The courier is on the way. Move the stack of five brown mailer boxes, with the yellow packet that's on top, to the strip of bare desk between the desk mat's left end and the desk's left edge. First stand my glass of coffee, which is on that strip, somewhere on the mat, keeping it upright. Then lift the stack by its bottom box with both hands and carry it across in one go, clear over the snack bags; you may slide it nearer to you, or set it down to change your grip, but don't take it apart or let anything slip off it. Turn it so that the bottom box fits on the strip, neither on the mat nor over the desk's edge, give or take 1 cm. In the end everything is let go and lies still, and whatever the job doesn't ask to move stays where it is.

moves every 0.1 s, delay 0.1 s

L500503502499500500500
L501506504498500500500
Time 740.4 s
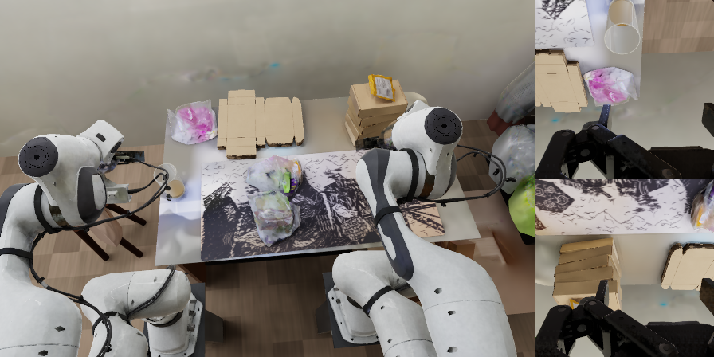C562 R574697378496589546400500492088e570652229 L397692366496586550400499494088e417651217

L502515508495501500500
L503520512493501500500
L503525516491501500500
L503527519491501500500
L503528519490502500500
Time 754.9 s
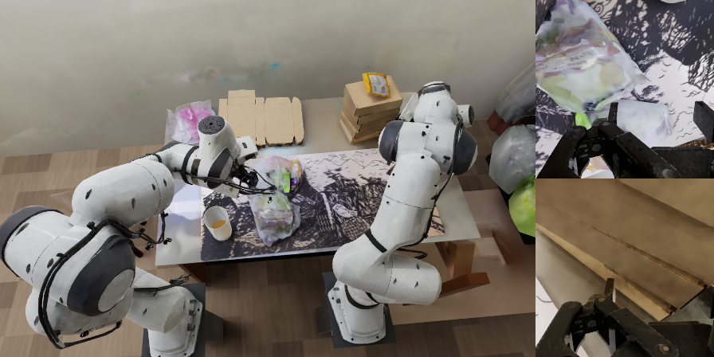C562 R617787460441572536552499586076e594672359 L475750376514599503410511543072e420624283

R491501516499488501500 L521504531505510496500
R489500516499488500500 L522505530505509495495
R488500516499488500500 L521506529504509495500
R487500515499488500500 L521505530504510495495
R488501514499488500500 L521505530504510496500
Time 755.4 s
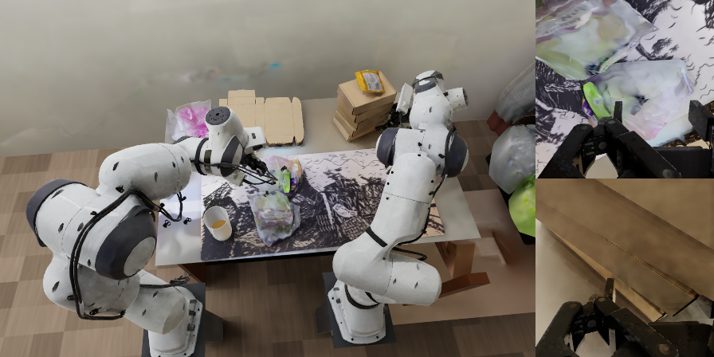C562 R611788468434572522532499595076e596684363 L485752391522597508420513559066e426627296

R486500510499489500500 L522505530505509496495
R483500507499491500500 L521505530505509495500
R481500502499493500500 L522505530504509495494
R481500499499494500500 L521505530504510495500
R480500496499494500500 L522505531504510495494
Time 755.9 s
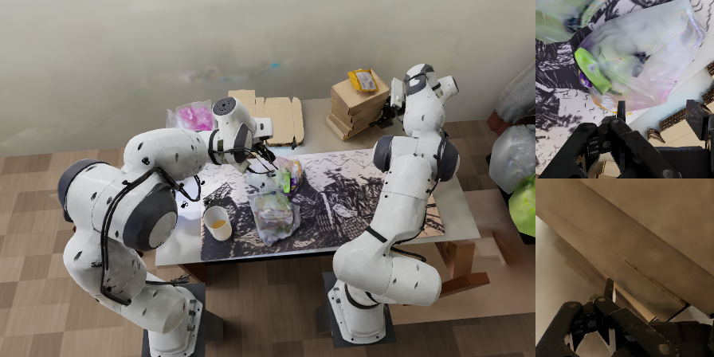C562 R603788471431572512517500598076e596694366 L495754406530595511433512573058e432632308

R480500496499494499500 L522505530505509495500
R480500496499494499500 L521505530505509495495
R479499495499494500500 L521505530505509495500
R481499495499494500500 L521505530504510495495
R484500494499495500500 L521505531504510495500
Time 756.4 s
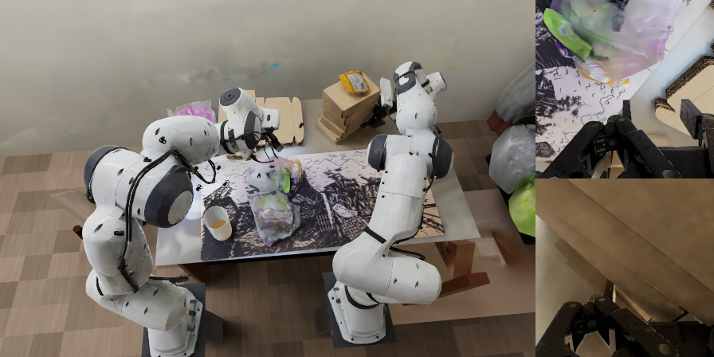C562 R593788470430572505507500600076e593693367 L506756420539591514448510585052e436639321

R486499495499496499500 L522504529504510495495
R488500495500497499500 L522504530504509495500
R497499497 L522504530504509495495
R504500498 L522504530504510495500
R512499500 L521505530504510495495
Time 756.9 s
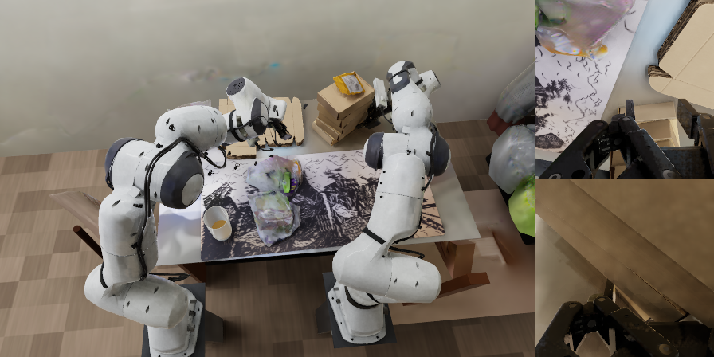C562 R589788469431572503504499600076e591692367 L517758435548587513464506593044e438650333

R516498501 L521504530505509495500
R515498502499500500495 L521505530505509495495
R511498502499501500495 L521506528504509495500
R508498502499501500483 L521511523502507496500
R507498501499501500487 L521515520502505497500
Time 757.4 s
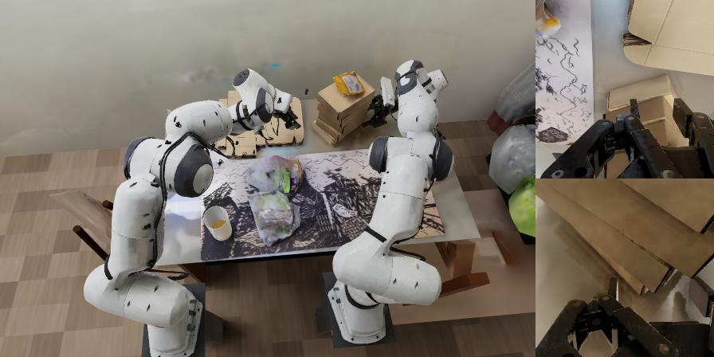C562 R596787470430572504505499600065e595697366 L528763449557582511480501598039e441665344

R506498500499501500475 L521520512502503499500
R504499500499501500485 L517519508
R501499500499500499486 L512516505
R500499500499500499494 L506508504
R500500499499500499494 L505507503
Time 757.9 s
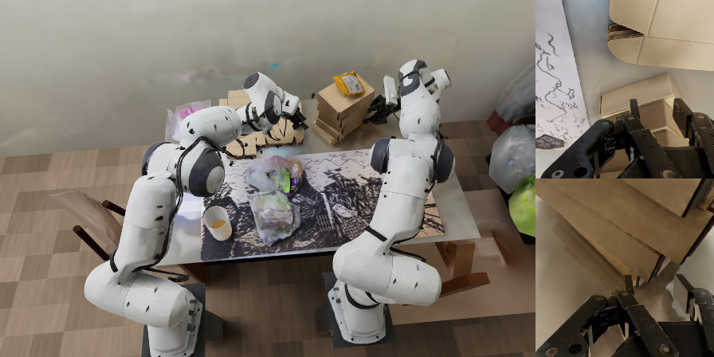C562 R598786471431572505507500600044e596698366 L535770452557581510482500598039e445676348

R500500498499499500494 L506508503
R500500499499499500495 L507510503
L506509503
L504506503
L503504503
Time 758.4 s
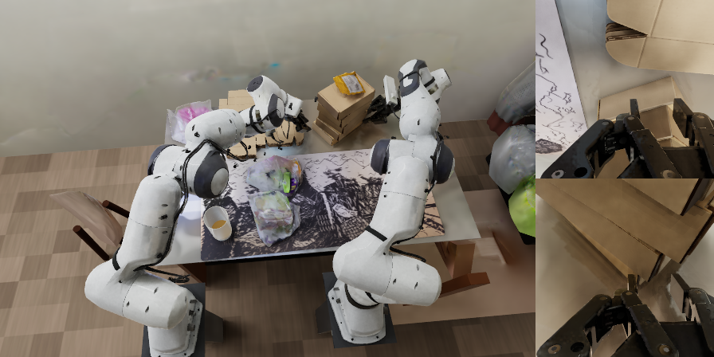C562 R598786471431572504506500600038e597699366 L537774452557581510482500598039e446680349

L504505503
L504506502
L503505502
L501503502
L500500502
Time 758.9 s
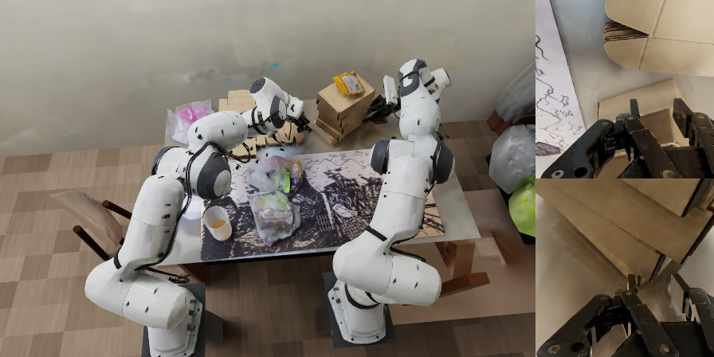C562 R598786471431572504506501600038e597699366 L539776452557581510482500598039e448682349

hold
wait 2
R500501498501502502500 L502504504500498500500
R501501497501504504500 L503508506499496501500
R502501495502507507500 L506513511500494502500
R502500494502509508500 L508515513500493502500
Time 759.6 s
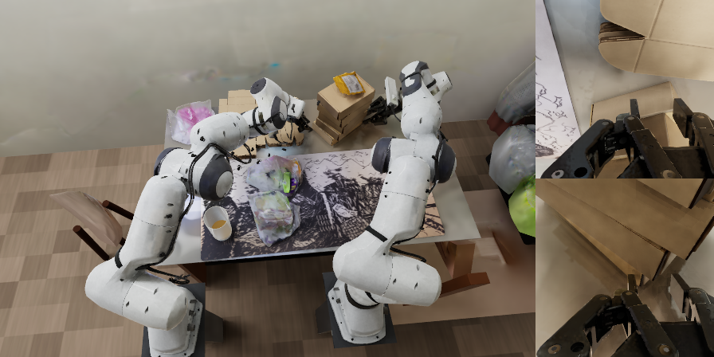C562 R598786470427568508511501599038e597696365 L539779455556582513477501597039e449686350

R501501494502509508500 L509514513500494502505
R500501494502507507500 L508513510500497501505
R496501498501504505500 L508509507
R494501499501502502500 L507508505
R491500501 L508507504
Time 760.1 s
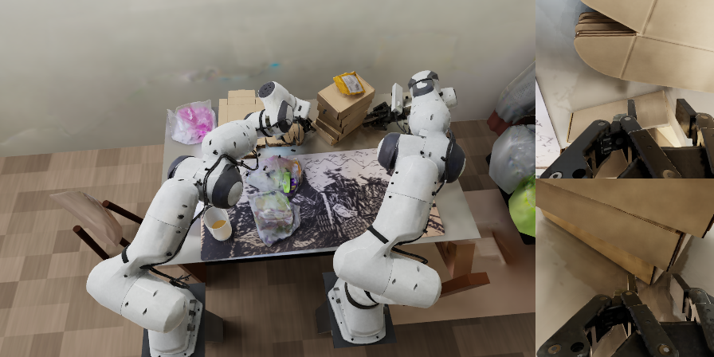C562 R598787467422560516521501598038e599690364 L544785459554583516472500596044e454697349

R491500501 L509505502
R490501500 L508501499
R490502500500500501500 L507498497
R490501500 L507497495
R486501500500498502500 L510496494500501499500
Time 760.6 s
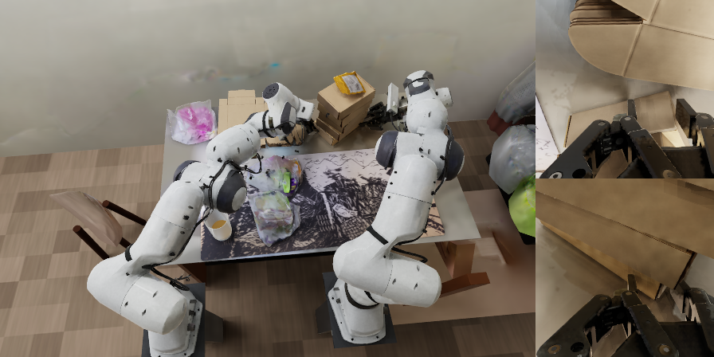C562 R594787467422561517521500598039e597688364 L546787459553583515472500596044e456702349

R484501500500498502495 L511495494
R482501500500498502495 L513495494
R483500499499499502491 L513495494500501498493
R484500499499499502491 L513494495500501497493
R484500499499499502491 L513494495500500497493
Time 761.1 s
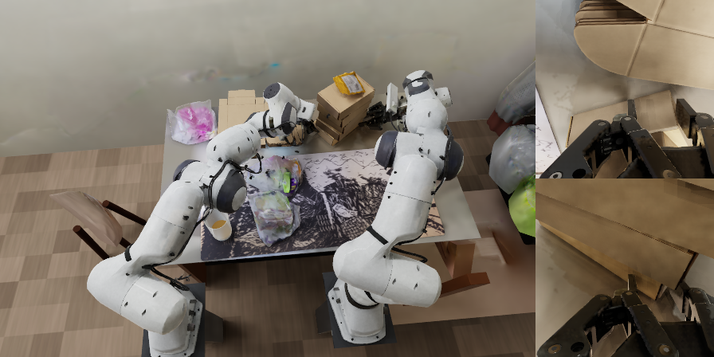C562 R594787468422561516521500598038e597688364 L546786458553584515473500596043e456701349

R484500499 L513494495
R484495499 L513490495
R484491499 L513486496
R484489499 L513484496
R485491498499498502490 L514486495
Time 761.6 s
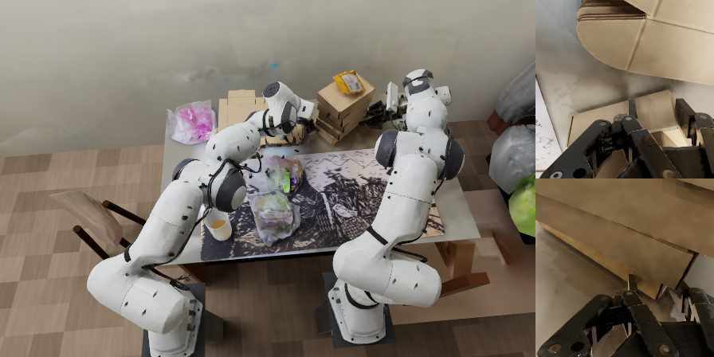C562 R594784468422561517521500598037e597687364 L546784458553584515472500596042e456699349

R484496498499498503490 L514491495
R485498498500498503490 L514493496
R484499498500499503490 L514493496
R484498498500499503490 L514493496
R484498499500499503490 L514493496
R484498499499498503490 L513493496
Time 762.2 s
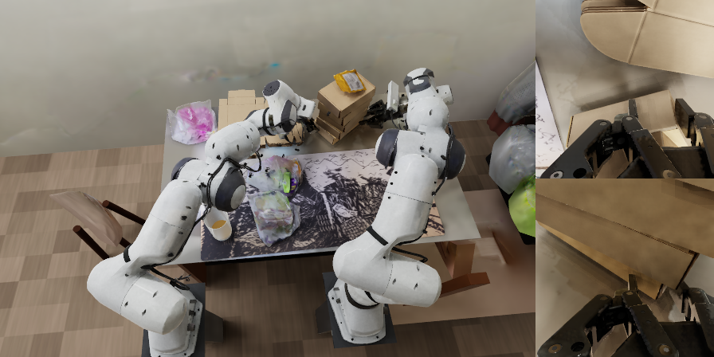C562 R594784467423561517521500598037e597686364 L546783458553584515472500596042e455698349

R484498499499498503490 L513493496
R484498499499498503490 L513493496
R485498499500498503490 L514494496
R485498499500499503490 L514494496
R485496498500499503490 L514491496
R484494498 L514489496
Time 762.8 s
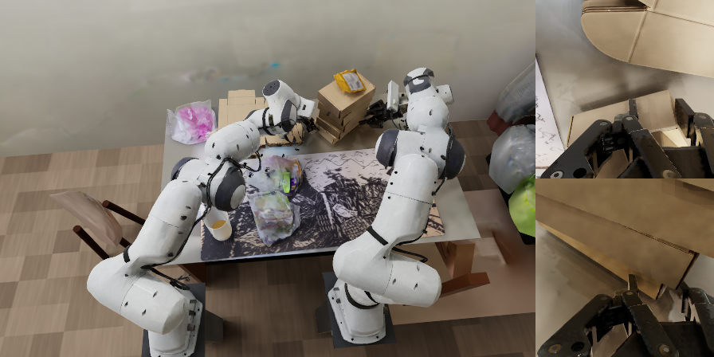C562 R594784467422561517521500598037e596684363 L546783458553584515472500596042e455696349

R484487496499498502490 L513482494
R483482495499498502490 L513478492
R482475491499498502490 L511471488
R481472488499498503490 L511468486
R478471485499498503490 L507467482
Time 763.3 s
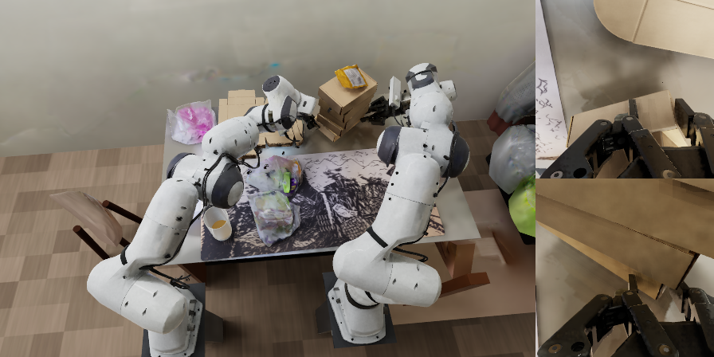C562 R593773465422561516520500598037e595676361 L545772455552584515472500596041e453685347

R475472484499497503490 L504468481500499497490
R469475483500496502490 L499472479500498498490
R467476484500496502490 L497473479501497498490
R463480484499495502490 L494477479501496497490
R461482484499495502490 L492479479501496497490
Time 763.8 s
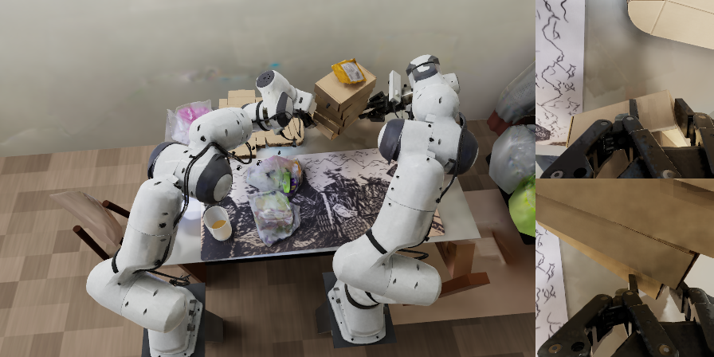C562 R586762459422561514517499599037e591665357 L539761447551584517468500595041e448668342

R457487484499494502490 L488483480501496497490
R456489484499494502490 L487485481501496498490
R454492485499494502490 L485488481501495498490
R454494485499494502490 L485490482501495498490
R453495485499493502490 L484491483501495497490
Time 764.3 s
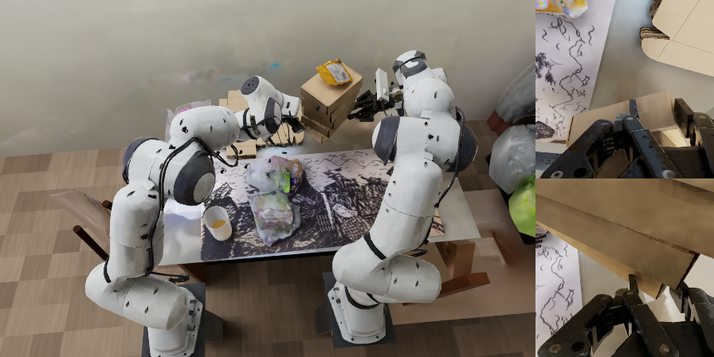C562 R571758454422562507509499600037e585657353 L525757438549585521461500592041e441653334

R453496485499493502490 L484492483501495497490
R451497484499493502490 L483493483501494498490
R451498482499493502490 L482494482501494498490
R453498483499494502490 L484494484502495498490
R453498483499494502490 L484494485502495498490
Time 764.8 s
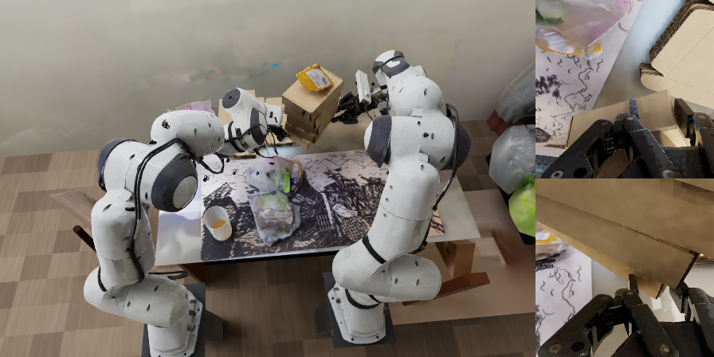C562 R554757450422562500500499600037e579653351 L509757430547585525452501588041e434643327

R452499482499493502490 L483494485501495499490
R453498482499493502490 L484493486501495498490
R453498482498493502490 L484493486501495498490
R453498481498493502490 L484493486502495498490
R454499481498493502490 L484493487502495498490
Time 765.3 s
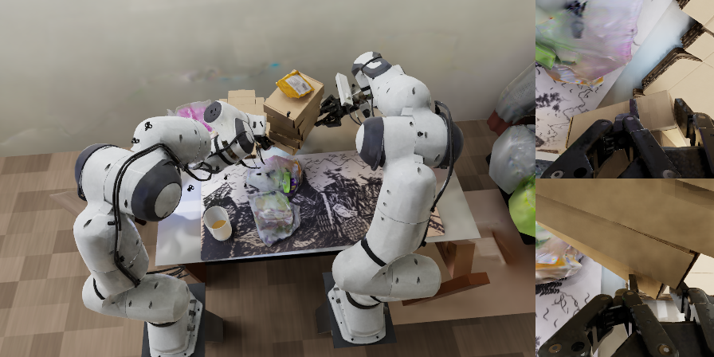C562 R537757445422562493490499600037e573651350 L494757421544585529444501583040e429636319

R453499480498494502490 L483492487502495498490
R453499480498494502490 L484492487501495498490
R454498480498493502490 L484492487501495499490
R454498480498493502490 L484492488502495498490
R454498480498493502490 L484493489502495498490
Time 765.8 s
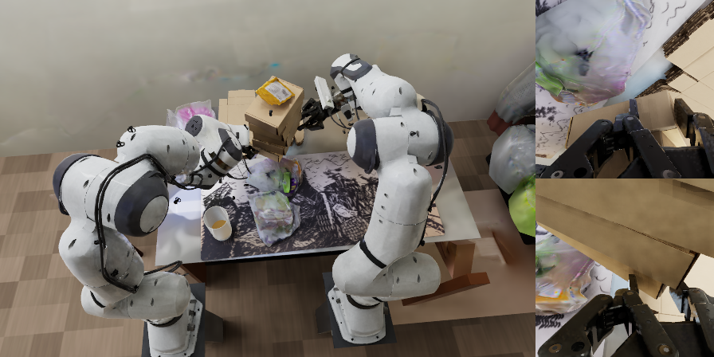C562 R518757440423562486480498598037e567650349 L478757412541585534436500576040e426631309

R454499479498494502490 L484493489502495498490
R454499479498494501490 L484492489501496498490
R454499478497493502490 L484491489501496498490
R455498478497493502490 L484491490501496498490
R456499479498493502490 L485492490501495498490
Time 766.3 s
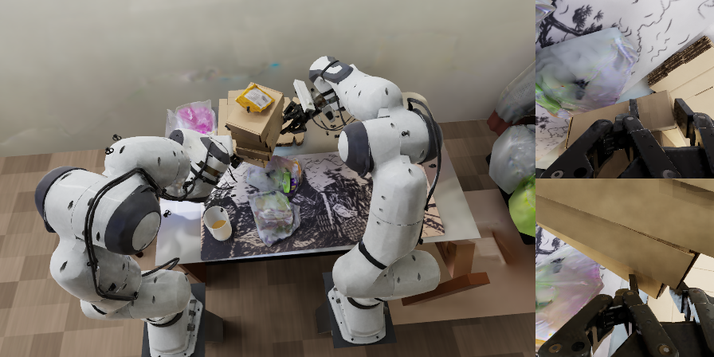C562 R502757436424562480473499596036e562650349 L464757404537585537429500571040e424628300

R456499479498493501490 L486492491502496498490
R454499478497493501490 L484492491502496498490
R455499478497493501490 L484491491502496498490
R456500478497493502490 L485492492501496497490
R456499478497493502490 L485491492501496497490
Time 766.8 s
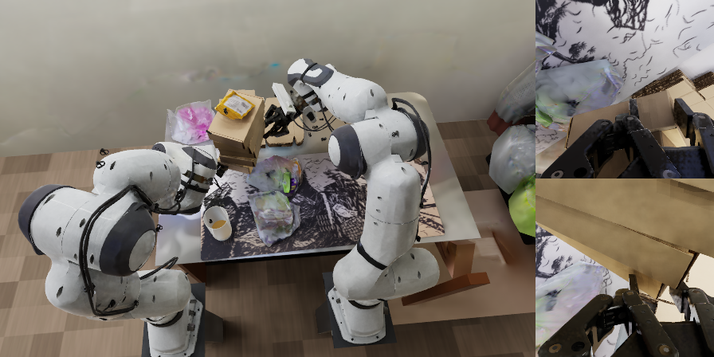C562 R486757431427563473464498593036e557652350 L451757396533585541423499564040e424625291

R455500478497493501490 L484492493502496498490
R456501477498493501490 L484493493502496498490
R457503477498494501490 L485495493502496498490
R457505477497494502490 L485496494502496497490
R457507478497493501490 L485498495502496497490
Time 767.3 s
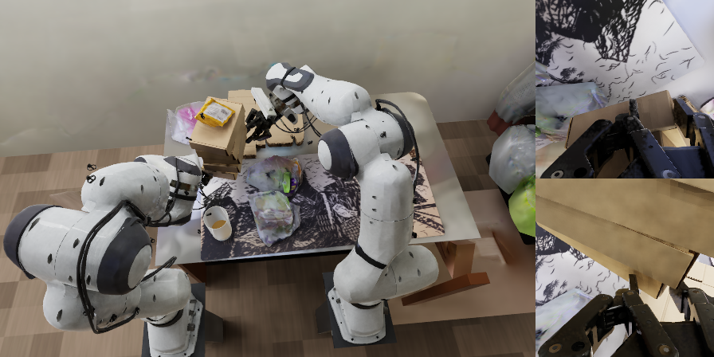C562 R469758426429562467456498590036e551655352 L437758388530585543418499557040e423624284

R458508478497493501490 L485500496502496498490
R458509478497493501490 L485501497502496498490
R459509477497494501490 L485501496502496498490
R459509477497494501490 L484502497503496498490
R459509477498494501490 L485502497503496497490
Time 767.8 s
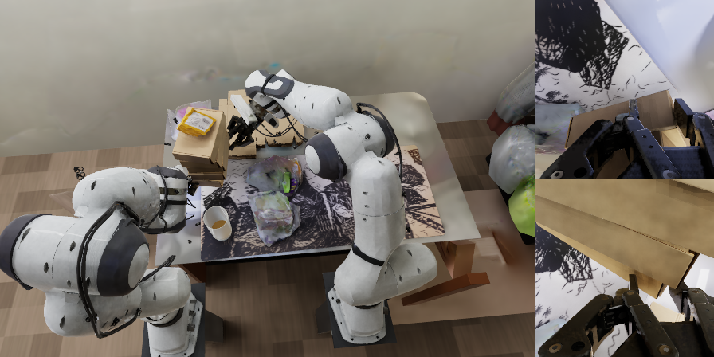C562 R452763421432562461449499586036e543663355 L424763381525586545413499550040e422624282

R460510478497493501490 L485503498503496497490
R460511478497493501490 L485503499502497498490
R461512478497493501490 L485504500503497498490
R462512478498494500490 L485505500503496498490
R462512478498494500490 L485506501503496497490
